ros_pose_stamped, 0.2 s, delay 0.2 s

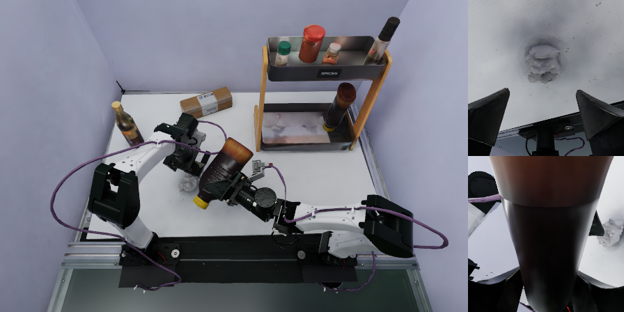R 167 82 213, 65 76 -6, 25 -29 -92, 55. L 279 191 89, 18 -10 -98, -39 -92 2, 95. Camera -161 19 949, 51 0 -86, 0 -100 0
right_pose: {position: {x: 0.1667, y: 0.0815, z: 0.2127}, orientation: {x: -0.720, y: 0.115, z: -0.356, w: 0.585}}
right_gripper: {position: 0.0549}
left_pose: {position: {x: 0.2787, y: 0.1909, z: 0.0891}, orientation: {x: 0.975, y: -0.198, z: 0.097, w: 0.029}}
left_gripper: {position: 0.0950}

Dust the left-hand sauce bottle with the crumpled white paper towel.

right_pose: {position: {x: 0.1677, y: 0.0844, z: 0.2263}, orientation: {x: -0.706, y: 0.114, z: -0.362, w: 0.598}}
right_gripper: {position: 0.0148}
left_pose: {position: {x: 0.2699, y: 0.1961, z: 0.0848}, orientation: {x: 0.977, y: -0.196, z: 0.079, w: 0.018}}
left_gripper: {position: 0.0952}
